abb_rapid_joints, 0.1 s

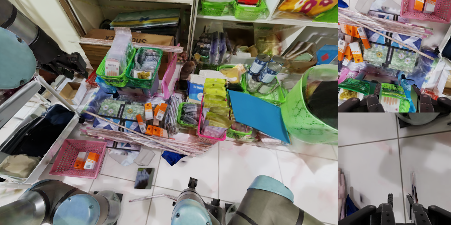R joints 141 -124 143 -112 -101 -26, 86 -64 134, 17 -8 -98, -96 20 -18, 24. L joints 77 -112 99 -93 -90 -18, 410 349 422, 27 -4 -96, -9 99 -7, 49. Camera 81 -1 757, 51 6 -86, 8 -100 -2
T_ROB_R: MoveAbsJ [141.4,-124.4,143.3,-112.0,-101.0,-26.4], vmax, fine, tool0;
T_ROB_R: g_MoveTo 24.1;
T_ROB_L: MoveAbsJ [76.9,-112.5,99.1,-93.1,-89.6,-18.1], vmax, fine, tool0;
T_ROB_L: g_MoveTo 49.4;

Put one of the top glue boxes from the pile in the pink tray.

T_ROB_R: MoveAbsJ [117.6,-136.2,141.1,-97.3,-92.3,-51.4], vmax, fine, tool0;
T_ROB_R: g_MoveTo 23.6;
T_ROB_L: MoveAbsJ [71.5,-106.6,99.5,-94.0,-91.5,-26.0], vmax, fine, tool0;
T_ROB_L: g_MoveTo 49.6;
